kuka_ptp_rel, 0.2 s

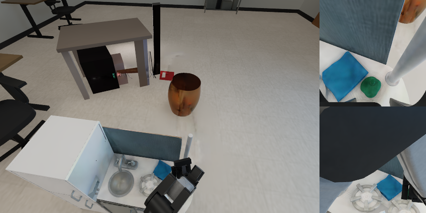R joints -37 124 61 3 -40 -47, 384 -187 75, 70 28 -66, 36 -93 -2, 61. Camera 38 -109 1031, 68 8 -73, 12 -99 0

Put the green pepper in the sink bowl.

PTP_REL {A1 -0.02, A2 -0.08, A3 -0.03, A4 -0.04, A5 -0.02, A6 -0.03}
GRIP(61.1)
